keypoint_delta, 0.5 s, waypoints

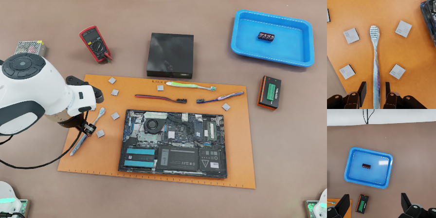R 542 172 607, 2 98 19, 100 -2 -3, 88. L -267 669 243, -1 100 -1, 88 0 -48, 36. Camera 709, 0 90 43, 100 0 0

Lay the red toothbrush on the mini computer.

L500525501506500499498501504
